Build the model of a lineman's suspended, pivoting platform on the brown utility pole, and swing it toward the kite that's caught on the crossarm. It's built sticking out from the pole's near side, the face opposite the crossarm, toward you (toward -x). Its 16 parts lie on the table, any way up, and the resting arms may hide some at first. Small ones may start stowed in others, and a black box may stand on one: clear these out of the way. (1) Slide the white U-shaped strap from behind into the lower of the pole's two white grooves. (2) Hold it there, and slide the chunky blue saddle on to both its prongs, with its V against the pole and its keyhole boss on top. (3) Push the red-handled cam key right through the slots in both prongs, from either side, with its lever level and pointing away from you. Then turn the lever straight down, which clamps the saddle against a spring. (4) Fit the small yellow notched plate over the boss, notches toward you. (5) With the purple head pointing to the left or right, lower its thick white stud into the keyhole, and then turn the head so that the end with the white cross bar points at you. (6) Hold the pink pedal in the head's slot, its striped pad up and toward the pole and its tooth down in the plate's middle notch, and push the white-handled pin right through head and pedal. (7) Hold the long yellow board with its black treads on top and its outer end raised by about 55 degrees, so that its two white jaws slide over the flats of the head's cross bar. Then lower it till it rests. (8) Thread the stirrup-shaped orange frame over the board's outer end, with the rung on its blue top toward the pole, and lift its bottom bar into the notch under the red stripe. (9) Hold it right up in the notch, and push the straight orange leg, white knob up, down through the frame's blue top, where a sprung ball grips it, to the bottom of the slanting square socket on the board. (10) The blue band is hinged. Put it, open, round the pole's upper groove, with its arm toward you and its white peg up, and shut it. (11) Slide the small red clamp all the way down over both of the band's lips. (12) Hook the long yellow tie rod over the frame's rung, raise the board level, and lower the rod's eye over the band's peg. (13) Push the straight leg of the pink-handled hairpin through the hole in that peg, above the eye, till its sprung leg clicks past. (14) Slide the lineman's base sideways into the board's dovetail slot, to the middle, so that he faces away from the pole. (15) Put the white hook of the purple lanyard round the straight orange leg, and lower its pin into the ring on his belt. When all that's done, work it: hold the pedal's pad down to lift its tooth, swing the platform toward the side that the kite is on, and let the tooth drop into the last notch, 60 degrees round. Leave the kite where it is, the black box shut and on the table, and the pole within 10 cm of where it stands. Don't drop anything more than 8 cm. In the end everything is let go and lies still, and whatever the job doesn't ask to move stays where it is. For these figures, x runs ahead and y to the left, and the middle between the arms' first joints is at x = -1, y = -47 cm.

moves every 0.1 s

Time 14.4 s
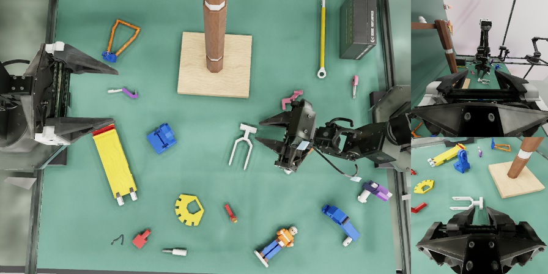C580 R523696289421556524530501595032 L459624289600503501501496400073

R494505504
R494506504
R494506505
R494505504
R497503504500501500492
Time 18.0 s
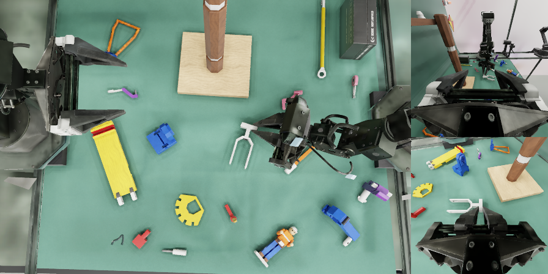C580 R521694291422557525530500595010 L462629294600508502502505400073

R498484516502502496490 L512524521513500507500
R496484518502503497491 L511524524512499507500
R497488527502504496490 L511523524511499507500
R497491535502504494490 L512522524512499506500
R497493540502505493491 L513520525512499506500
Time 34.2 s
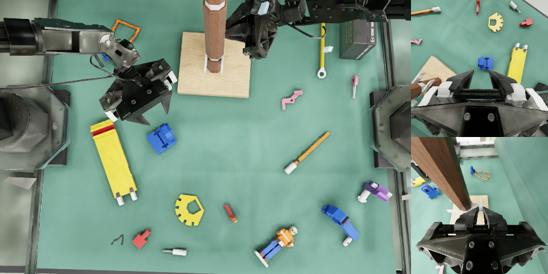C580 R502677343417556507509501600010 L468676291531584456417500444041

L501496497
L501496498
L501498499
hold
hold
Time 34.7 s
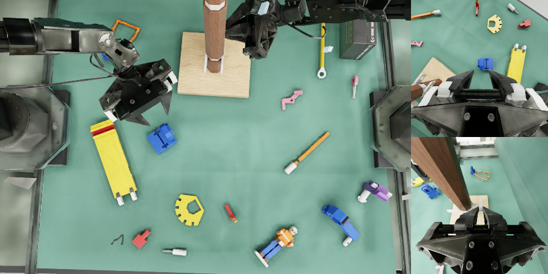C580 R502677343417556507509501600010 L468676291531584455417501445041

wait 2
L504506495
L507513492
L508518489499499501500
L506519490
L504517492
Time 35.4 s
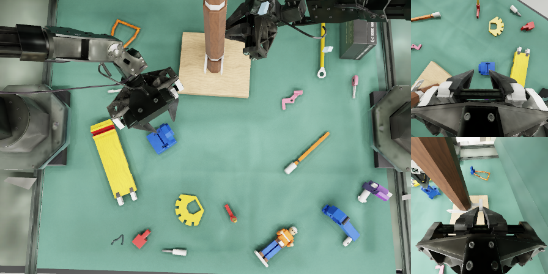C580 R502677343417556507509501600010 L472679288532583454417501444041

L501515494
L500514494
L499514495
L498514494
L497511496
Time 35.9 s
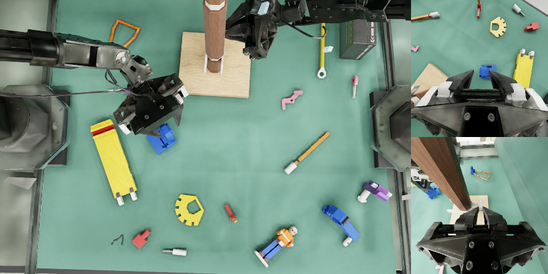C580 R502677343417556507509501600010 L474683286533583454417502444041

L497512496
L497513496
L496511496500500502491
L495509497500500502491
L495507498499500502495
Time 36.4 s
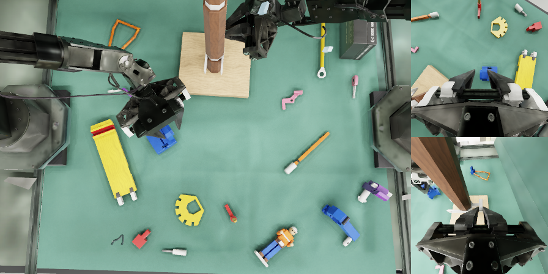C580 R502677343417556507509501600010 L475684285533583454417502444033

L493507498
L493508498
L494507499
L494506499
L496503499
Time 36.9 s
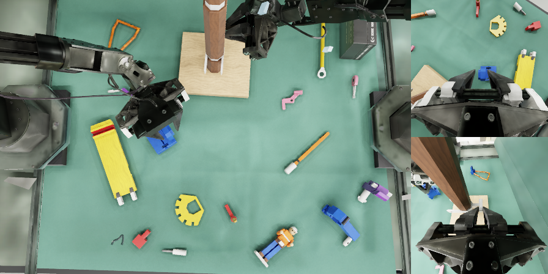C580 R502677343417556507509501600010 L473686284532583454417501444033

L498502500500500501495
hold
hold
hold
hold
hold
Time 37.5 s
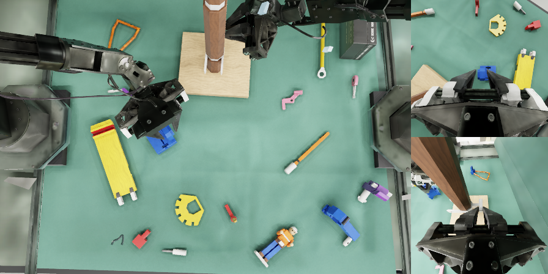C580 R502677343417556507509501600010 L473686284531583454417500444028

L500500500500500500479
L500500500500500500479
L500500500500500500489
L500500500500500500489
L500500500500500500489
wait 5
L500489500
L501478500
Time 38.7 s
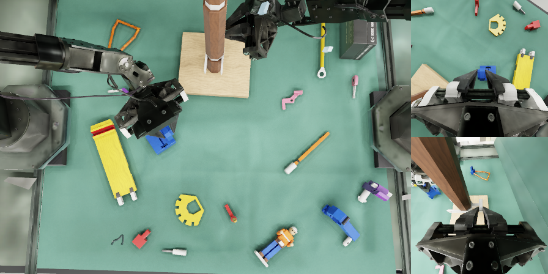C580 R502677343417556507509501600010 L472685284530583454417499444020

L511474501502499496490
L524473503505498491490
L538480504508497487490
L546486504509495484490
L541491503508496486490
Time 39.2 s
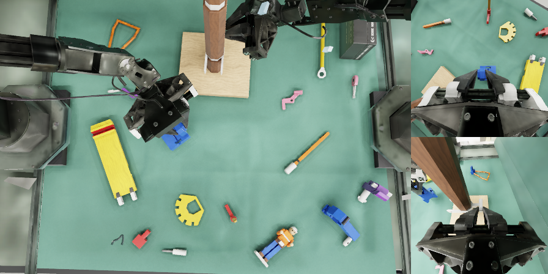C580 R502677343417556507509501600010 L482680286542583462421513441020

L542493503508495486490
L545492504509494485490
L541492504508495487490
L542491504509494486490
L546489504511493485490
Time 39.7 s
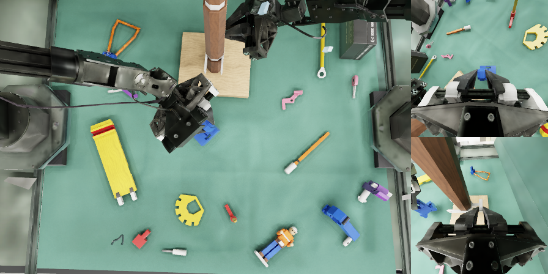C580 R502677343417556507509501600010 L497680288558578477430534438020

L537489503509494487490
L538487503510493486490
L542486506512491485490
L544485507514490484490
L543483505515489484490
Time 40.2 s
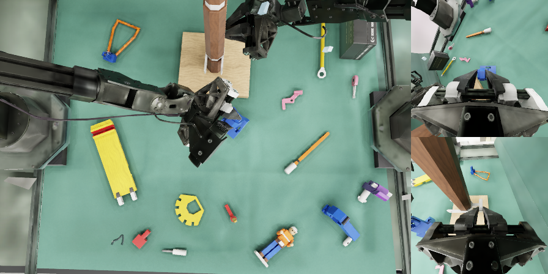C580 R502677343417556507509501600010 L512679290573568498445556438020

L537483504515489486490
L532483504513487487490
L525485504510486489490
L520485504510488490490
L517484504511489490490
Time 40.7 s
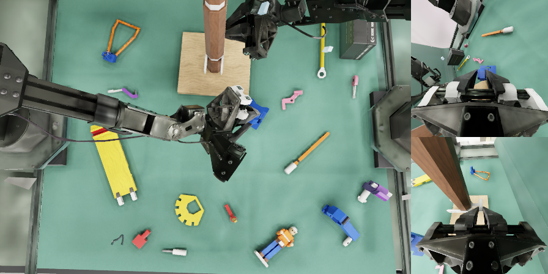C580 R502677343417556507509501600010 L522678292579556523464574443020

L515483503513489490490
L511484503515488491490
L508483502516487491490
L502484501516486491490
L497484502517486491490
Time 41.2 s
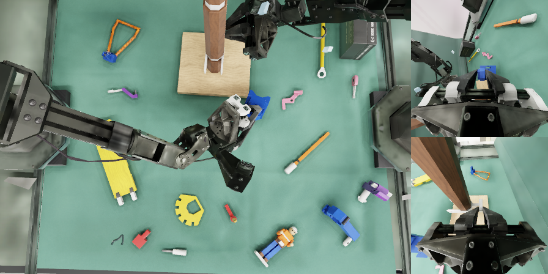C580 R502677343417556507509501600010 L522677295576541550481588456020

L489485503518486492490
L483485504518486493490
L476485505519488493490
L471487506518489494490
L478490505513493495490
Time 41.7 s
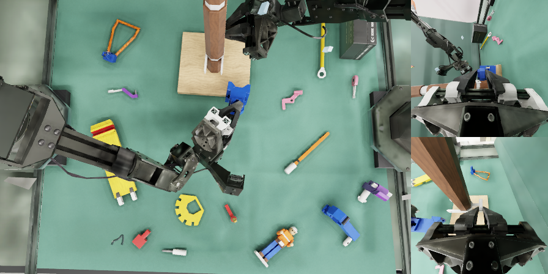C580 R502677343417556507509501600010 L512676298566521572493597478020

L481489503511496495490
L482490503510498496490
L483489502510498496490
L487489501508499496490
L492491499506500496490
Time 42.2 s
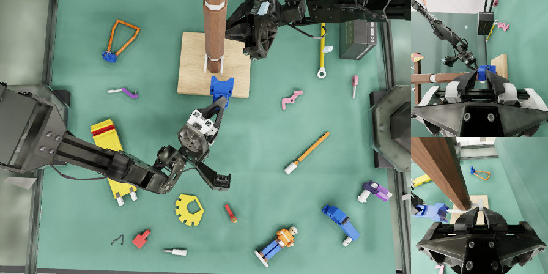C580 R502677343417556507509501600010 L504675300562510577495599491020

L494490498505501496490
L494491498504501496490
L494490498504501496490
L494490498505500496490
L494490498505500496490
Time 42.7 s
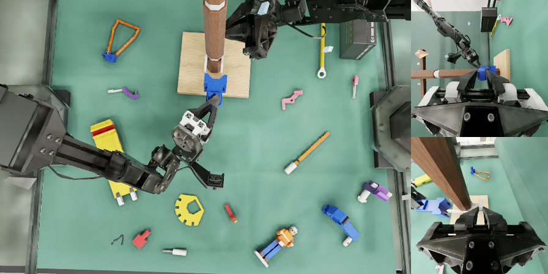C580 R502677343417556507509501600010 L501674301562505579497600496020

L494491497504501496490
L497492497503502496490
L500493497502502497490
L501492496501501497490
L501493497
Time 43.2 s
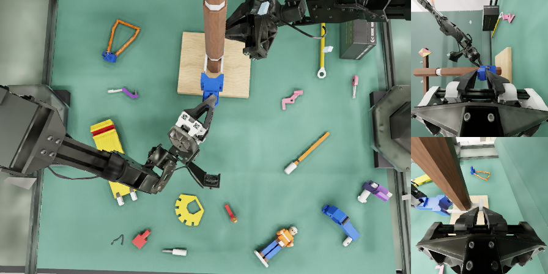C580 R502677343417556507509501600010 L499674301562502579498600499020

L502493496501501497490
L502493497501501497490
L502494496
L502496498
L501496499
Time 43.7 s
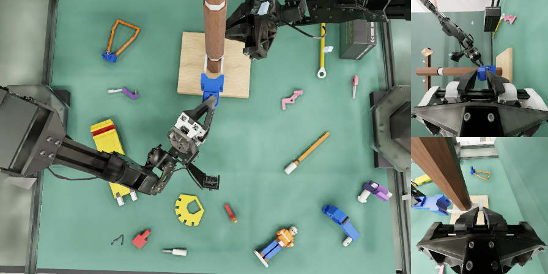C580 R502677343417556507509501600010 L500673300562500578500600500020

L501497500
L501498500
L501498500
L501498500
L501498500
L501497500
hold
hold
L501498500
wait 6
L500501501
L500500503
L500500503
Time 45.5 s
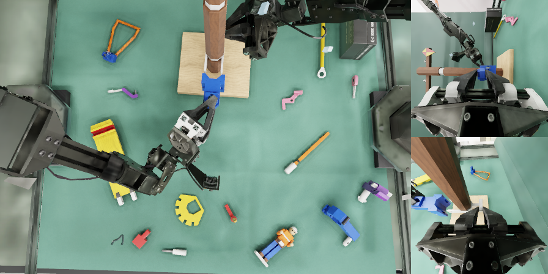C580 R502677343417556507509501600010 L500672300563500578501600500020

L499500503
L499501505
L499501505
L498502505
L498503505
L498503505
L498503506
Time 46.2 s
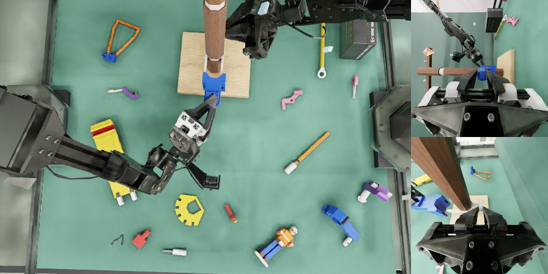C580 R502677343417556507509501600010 L500672301563499578501600500020

L497502506
L497502504
L498502503
L498503502
L498502502
L498502501
L498502501
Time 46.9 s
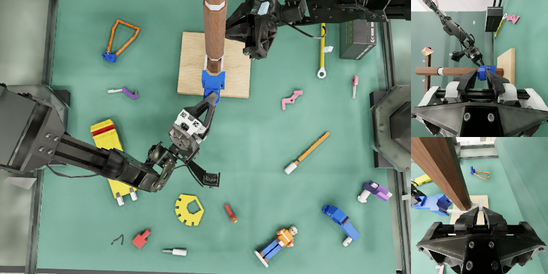C580 R502677343417556507509501600010 L500672302563500578501600500020

L499502501
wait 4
L500500499
L500500498
L500501498
L500501498
L500501498
L500502498
L500501497
L500501498
L500501498
L499502498
L499502498
L499502498
L500502499
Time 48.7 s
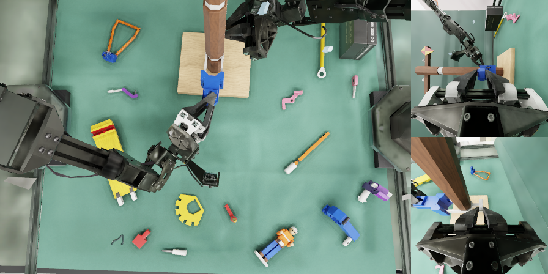C580 R502677343417556507509501600010 L499672302562500578501600500020

L500502499
hold
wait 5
L500500503
L500500505
L500500506
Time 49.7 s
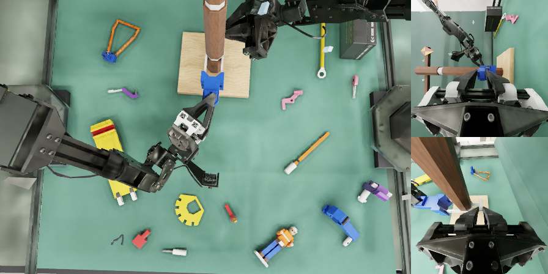C580 R502677343417556507509501600010 L499673301563500578501600500020

L499500507
L500500508
L500500509
L500500509
L500500509
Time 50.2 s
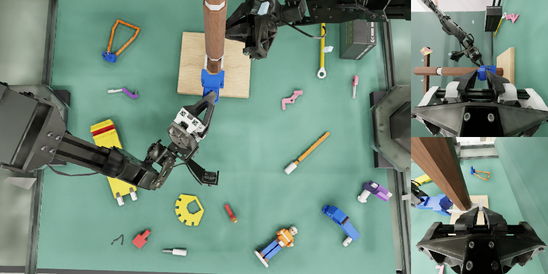C580 R502677343417556507509501600010 L500673303563500578501600500020

L500499509
L500499508
L499499510
L499500511
L500499512
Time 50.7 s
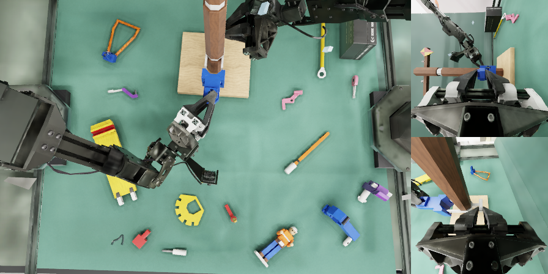C580 R502677343417556507509501600010 L500673303564499577500600501020

L499499511
L499499510
L499499511
L499499511
L498499510
L499498508
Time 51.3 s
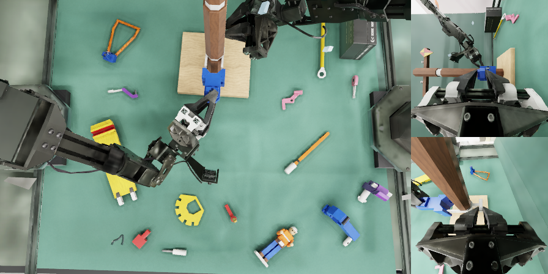C580 R502677343417556507509501600010 L500673304564500577500600500020

L498499508
L498498507
L498499507
L499499506
L498500505
L498499505
L498499506
L498499506
L498499506
L499499505
L498499506
L499499505
L498500505
L498499505
L498499504
L497500504
L496500503
L496499503
L496499503
L496499502
L496500502
L497499502
L498499502
L499499502
L500499502
L501500502
L502500501
L501500502
L502499501
L501500502
L500500502
L499500503
L499500503
L498500503
L498500504
L498499503
L499498503
L499497502
L499497502
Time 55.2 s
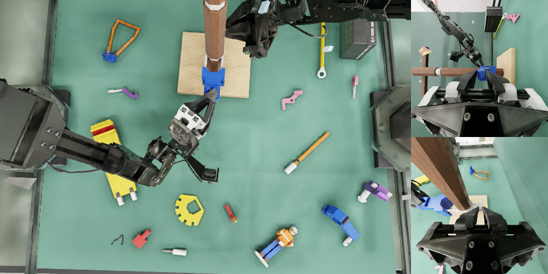C580 R502677343417556507509501600010 L500673305563500577501600499020

L499497501
R500500502 L500498497
L501500489
L501501489
L502501488
L502503488
L501503488
L502504488
L502504488
L502504488
L502504488
L502503488
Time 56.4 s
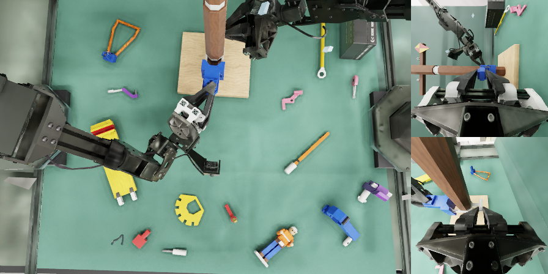C580 R502677343417556507509501600010 L499672308561500579501600499020

L502502489
L502501490
L502500492
L502500492
L501500493
L502501494
L502501494
L502501493
L502500492
L501502493
L502500492
L502500494
L501501494
L501501494
L501501494
L501501495
L501500495
L501500495
L501500495
L501500495
L501500496
L501500496
L501499496
L501500496
L501499496
L501501497
L501501497
L501500497
L501501497
L500501497
L500501497
L501500497
L501500497
L500500497
L500501497
L501500497
L501500497
L501500501
L502500504
L502500508
L502499512
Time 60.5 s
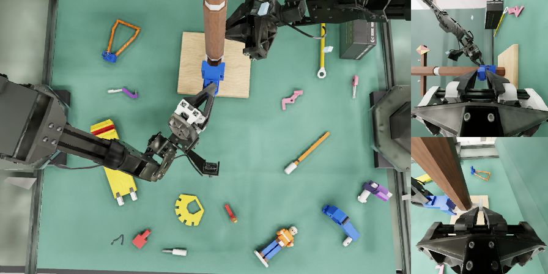C580 R502677343417556507508501600010 L500673307563500578500600501020

L501500516
L501499519
L499499521498497499490
L498499523498496499490
L498498525499495498490
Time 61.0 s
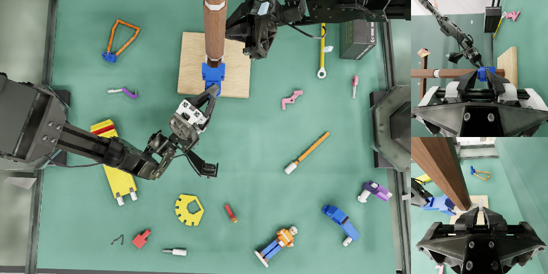C580 R502677343417556507509501600010 L501673307566500575499600501020

L498498526499495498490
L498498528499494498490
L498498528499494498490
L497498528499494499490
L497498528499494499490
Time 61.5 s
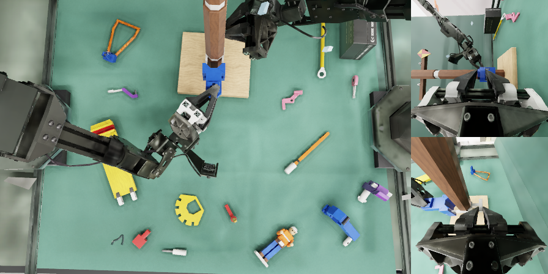C580 R502677343417556507509501600010 L501673307567500574499600501020

L497497528499493498490
L496498528499493498490
L496498529499493498490
L496497527499493498490
L496498527499493499490
L496498527499493499490
L496498528499493498490
L496498528499493498490
L496498527499493499490
L496498528499493499490
L496497528499493498490
L496498527499493499490
L496498527499493499490
L496497527499493498490
L496498527499493499490
L496498527499493499490
L500500500500500500490
hold
L500500502
L500500503
L499500502
L499500501
hold
L499500499
L499500498
L499500498
L499500496
